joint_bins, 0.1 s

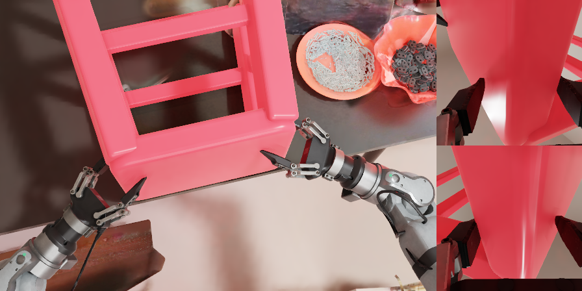R joints -48 52 -4 77 -120 -27 59, 487 -59 827, 31 88 35, -95 32 4, 72. L joints 82 -47 -25 -96 126 27 -47, 433 192 830, 64 -71 27, 75 65 -7, 66. Camera 144 44 1755, 33 -1 -94, -3 -100 0

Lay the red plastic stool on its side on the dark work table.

127 129 129 126 127 126 130 78 128 128 128 129 130 129 127 67
